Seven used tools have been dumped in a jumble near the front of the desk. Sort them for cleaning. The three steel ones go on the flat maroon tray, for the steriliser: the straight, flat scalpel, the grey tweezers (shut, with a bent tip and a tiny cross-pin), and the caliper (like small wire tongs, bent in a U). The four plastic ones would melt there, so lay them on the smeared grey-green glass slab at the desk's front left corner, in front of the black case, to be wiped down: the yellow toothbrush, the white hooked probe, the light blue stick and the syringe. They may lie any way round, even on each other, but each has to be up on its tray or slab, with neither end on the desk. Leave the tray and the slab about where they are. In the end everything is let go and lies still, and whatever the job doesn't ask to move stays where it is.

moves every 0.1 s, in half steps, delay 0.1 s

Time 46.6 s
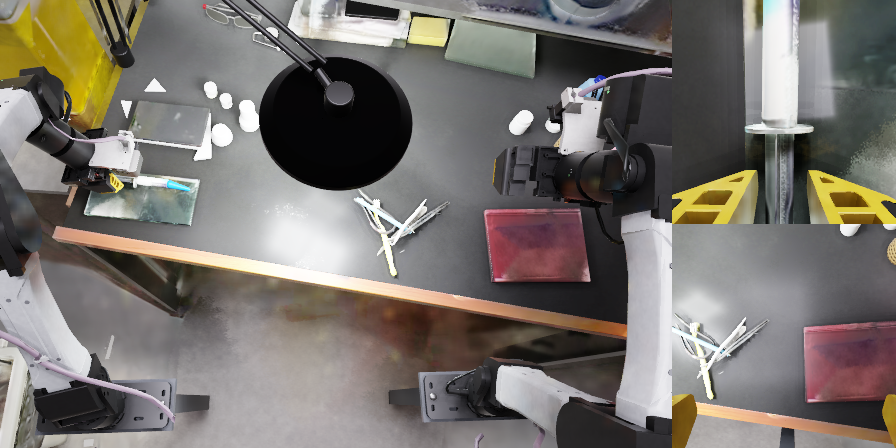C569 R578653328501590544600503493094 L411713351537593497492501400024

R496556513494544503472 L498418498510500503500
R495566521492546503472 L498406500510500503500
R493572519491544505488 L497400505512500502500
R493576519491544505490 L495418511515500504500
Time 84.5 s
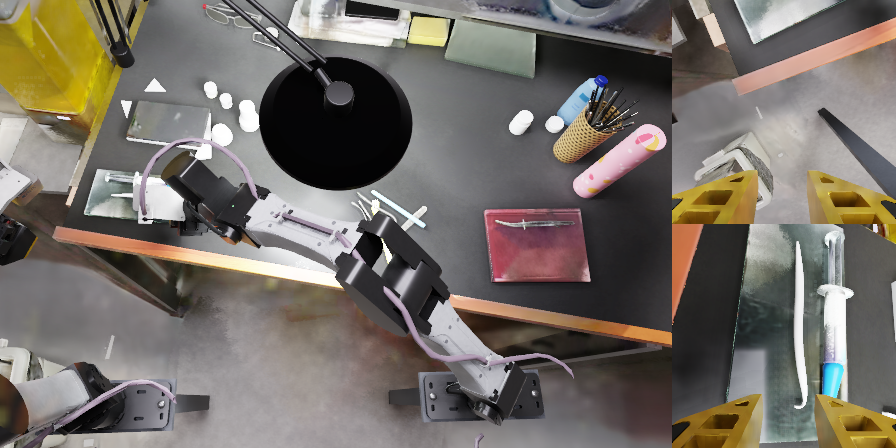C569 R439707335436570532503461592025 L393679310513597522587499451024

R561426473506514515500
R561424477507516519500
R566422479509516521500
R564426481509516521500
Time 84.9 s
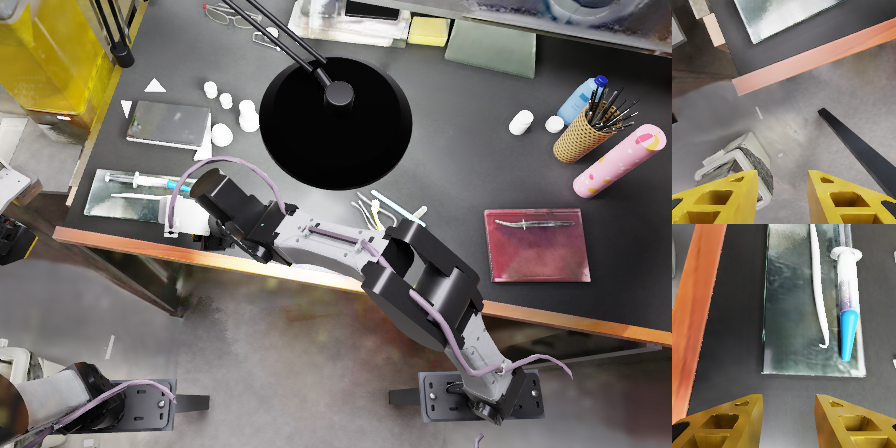C569 R451706328436569533509464593025 L393679310513597522587499451024

R566428483509516521500
R570432484509518521500
R569436488509518519500
R574436494509518521500
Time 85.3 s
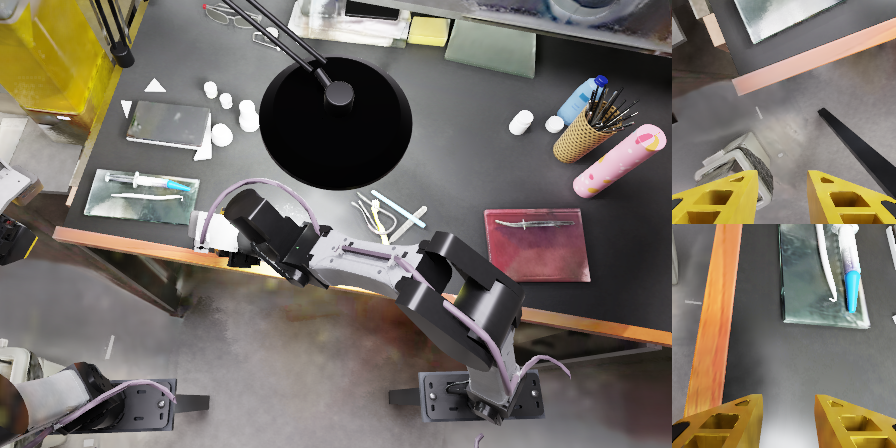C569 R461705322434566535515465593025 L393679310513597522587499451024

R579438499509518523500
R577442501509518523500
R577446501507518523500
R581450501507518521500
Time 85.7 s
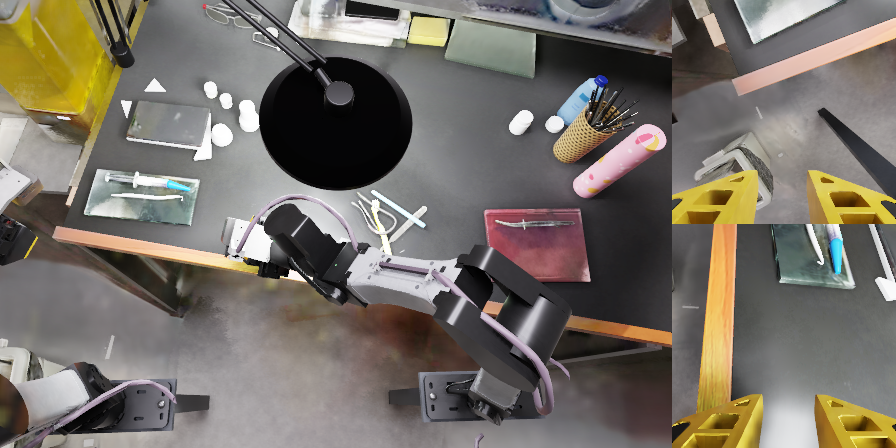C569 R475703319432562541524466591025 L393679310513597522587499451024

R577452501507516521500
R575452506509516521500
R577456505507514521500
R573458504507512521500
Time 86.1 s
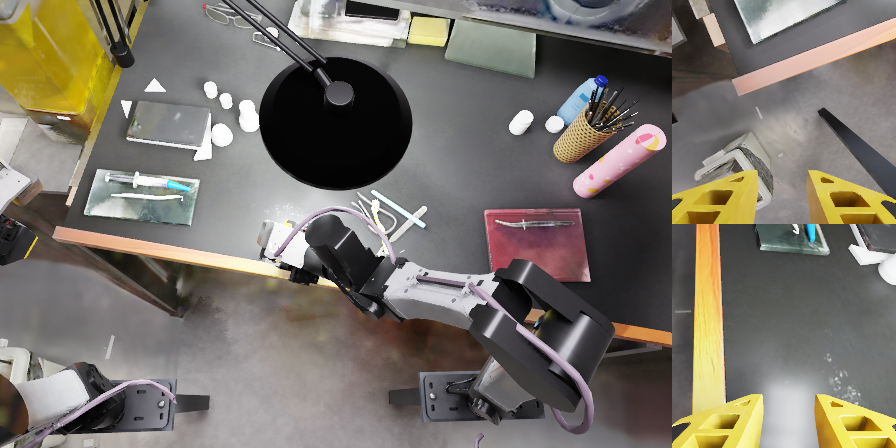C569 R487703318433559545532468589025 L393679310513597522587499451024

R574460508507512521500
R576462508507510519500
R572464510506510517500
R571466514506510515500
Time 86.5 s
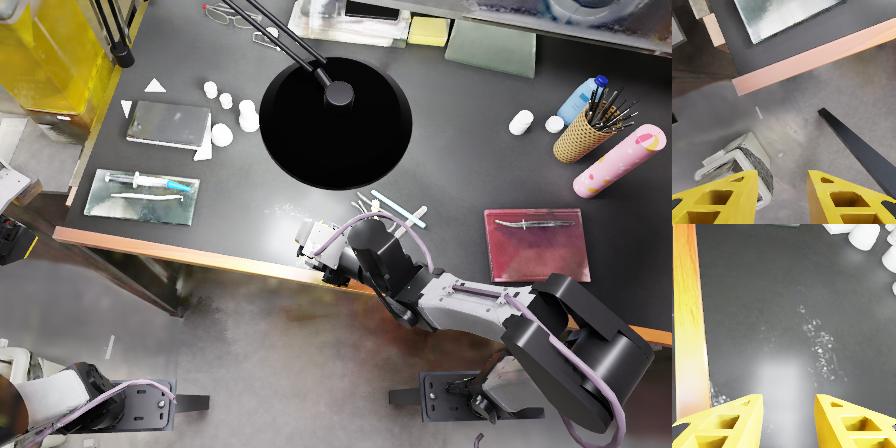C569 R501703318434556550540471587025 L393679310513597522587499451024

R571468516506508513500
R567470517506508511500
R568472521505506509500
R570480523503504506500
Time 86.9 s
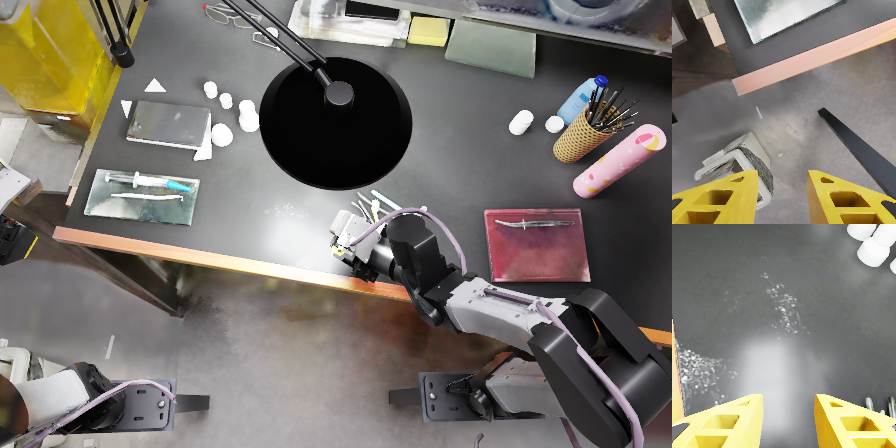C569 R515703322436556553550477584025 L393679310513597522587499451024

R566482523503504504500
R560482526502502502495
R561482532500502500495
R556476539502502500500
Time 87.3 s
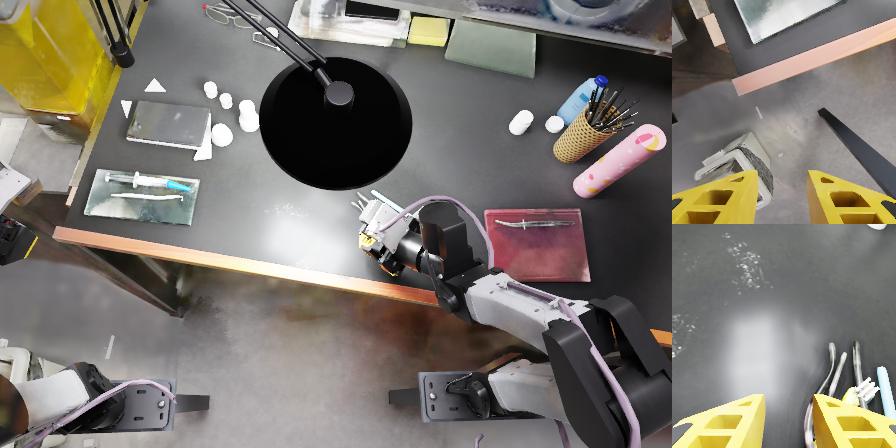C569 R529708325441563551555485582021 L393679310513597522587499451024

R550468554502500502500
R545468560500500500500
R542472559498500498500
R527468549506498499500
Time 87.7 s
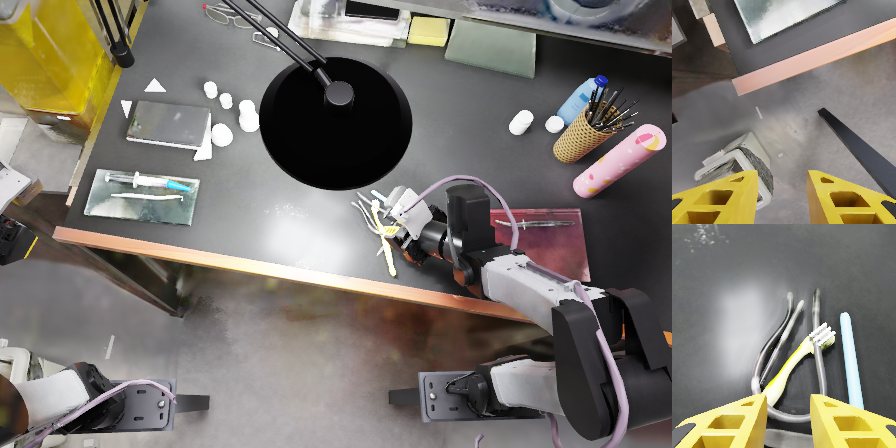C569 R539709330445570546559494580021 L393679310513597522587499451024

R518474544508496499500
R513484537506496499500
R515488536504498497500
R513484535506498499500
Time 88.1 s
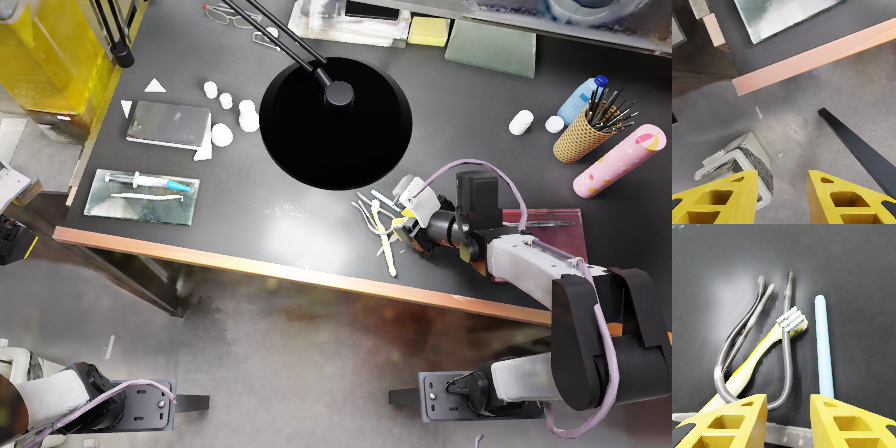C569 R542712333446574541560499580021 L393679310513597522587499451024

R511480535508498499500
R509480533510498499500
R508480531510498499500
R508482531508498499500
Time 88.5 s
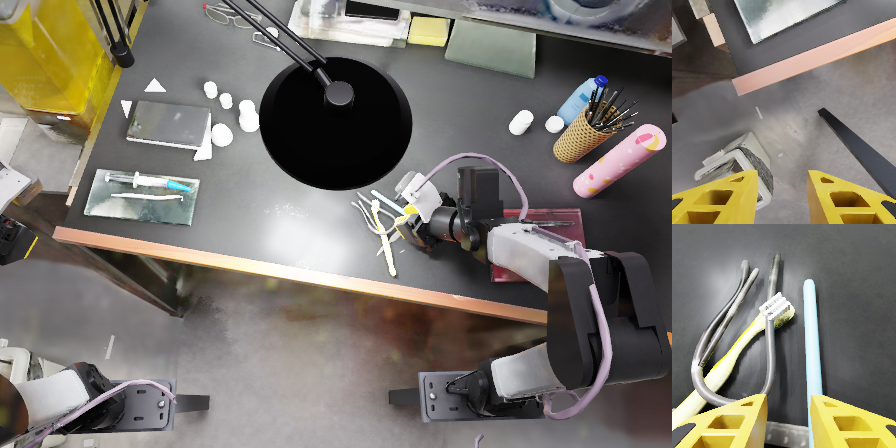C569 R544714335447576539560501580021 L393679310513597522587499451024

R508480531508498499500
R506476529512498498500
R503474524514498498500
R503474522514498498500
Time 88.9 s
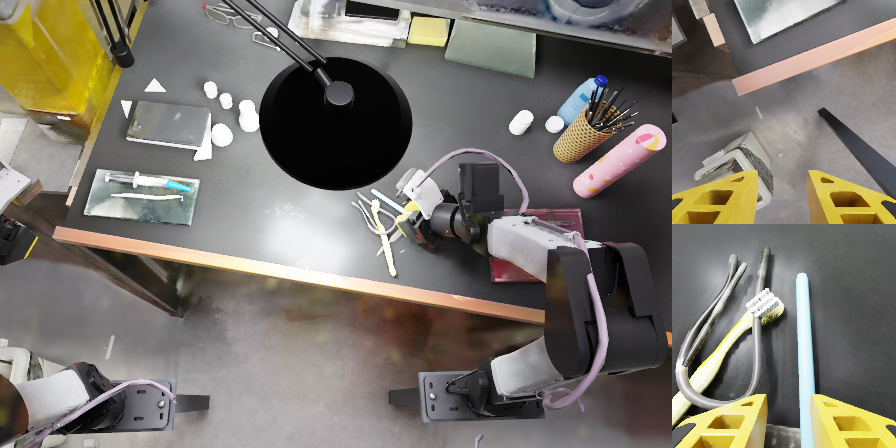C569 R544714336448577537561503580021 L393679310513597522587499451024

R503474522514498498500
R503476522514498498500
R503476522512498500500
R502478518510498501500
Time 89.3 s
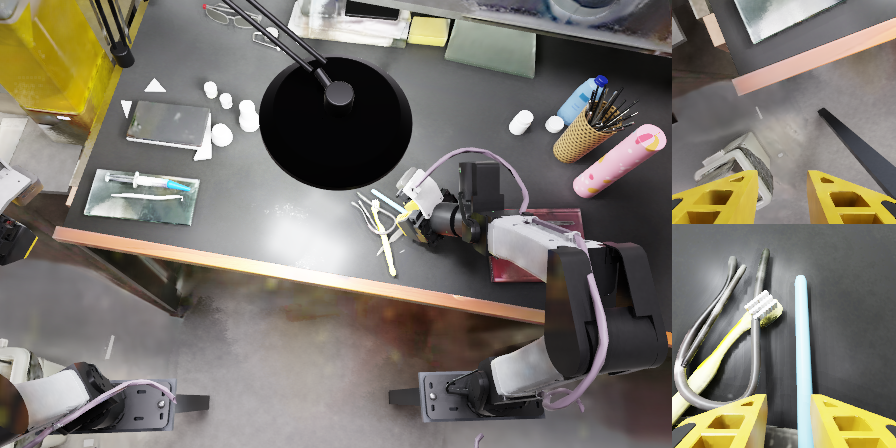C569 R545714337448576538560501580021 L393679310513597522587499451024

R502482514508498501500
R499486508506498501500
R499488504
R498490502
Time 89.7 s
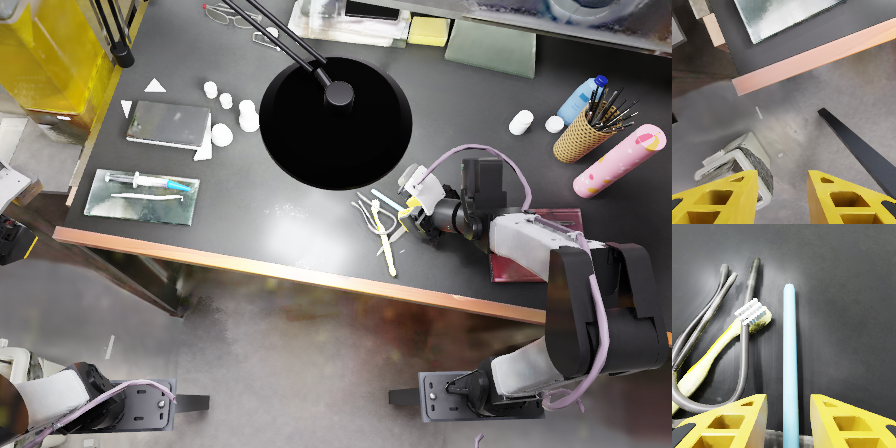C569 R545713338448576540559499580021 L393679310513597522587499451024

R498494502
hold
hold
hold
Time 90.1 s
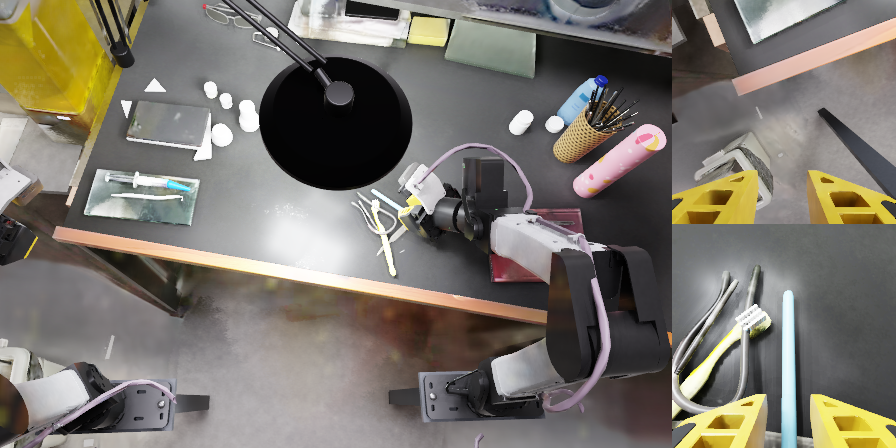C569 R545712338447575540559499581021 L393679310513597522587499451024

R500508500498502498500
R500514502496502499500
R500522500494502497500
R500530500492500497500
R502540498487500496500
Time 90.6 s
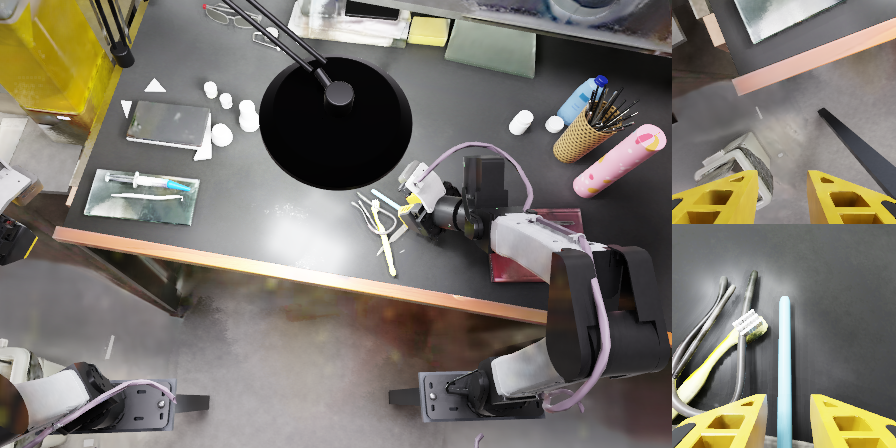C569 R545711339447574541559498581021 L393679310513597522587499451024

R501544496487500496500
R501538494489502495500
R501532492491502495500
R503526494492502497500
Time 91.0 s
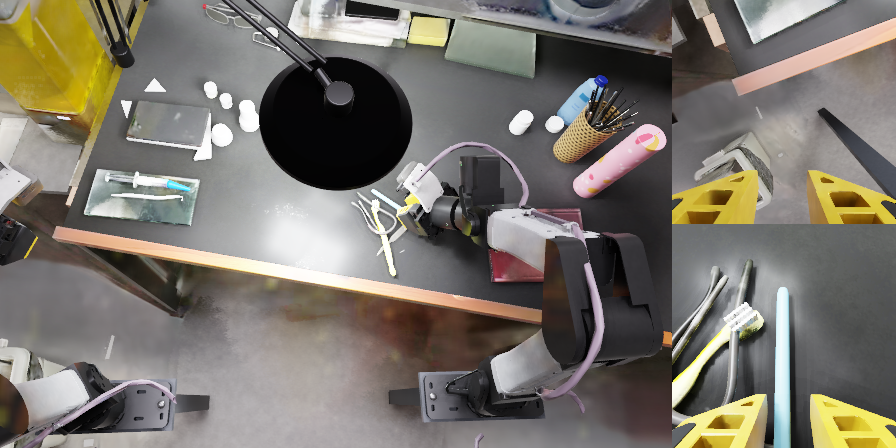C569 R545714340447575539559500581021 L393679310513597522587499451024

R503526492491502495500
R503526492491500495500
R503524492493500495500
R503524492494502497495
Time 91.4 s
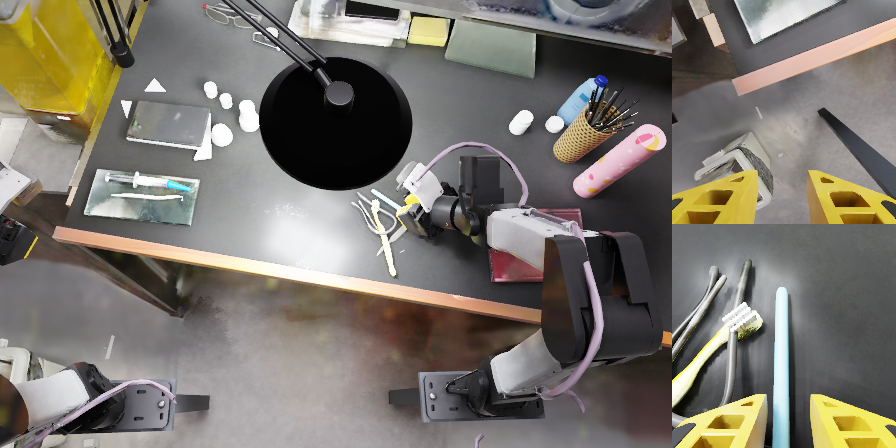C569 R545715340447576538559500581021 L393679310513597522587499451024

R503520492494502497495
R501514494495502497494
R501510494497500496494
R501506496498500498495
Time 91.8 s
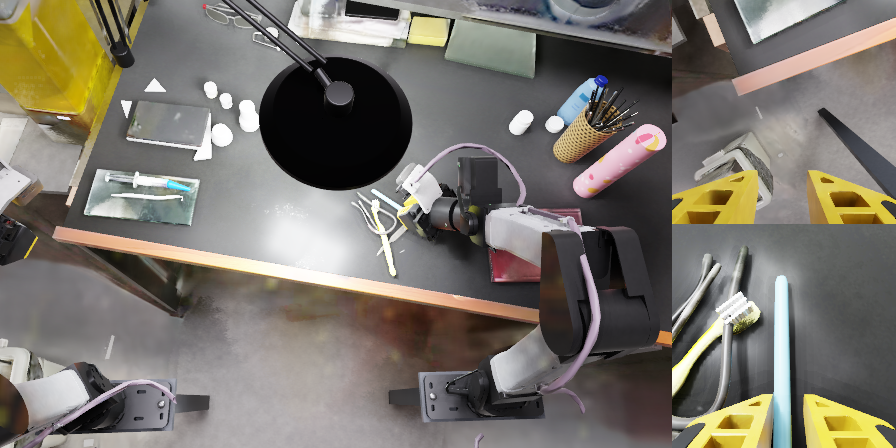C569 R545717340448577538560501580013 L393679310513597522587499451024

R501506494498500500495
R499504494498500500495
R499504494498500500495
R499504494498500500495
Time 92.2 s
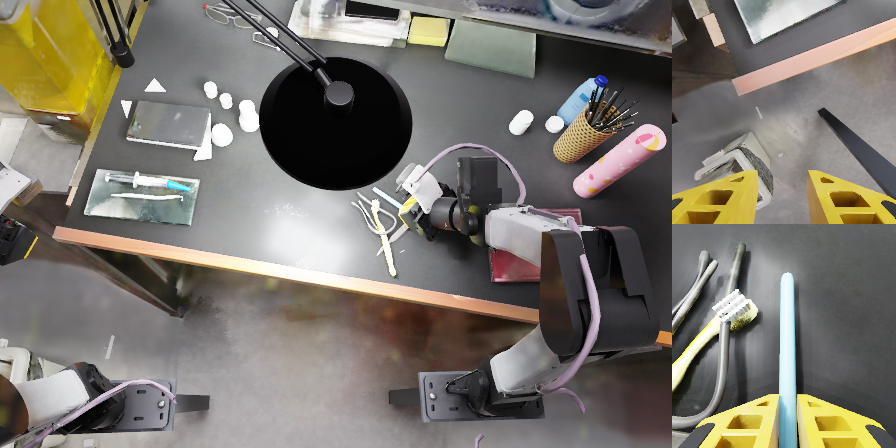C569 R545717340449577538560501580007 L393679310513597522587499451024

R499504496498500500495
R499492496502500502507
R498478498506500503500
R500462498508500503500
R500446498513500504500
R501414496515500506500
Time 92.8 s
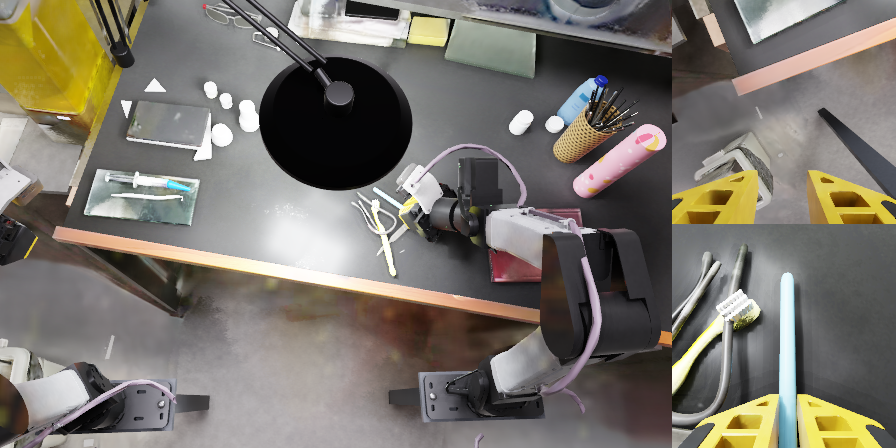C569 R545714340449576539560499580008 L393679310513597522587499451024

R505396489513500506500
R501418494513498506500
R499442508513498506500
R499466510509498505500
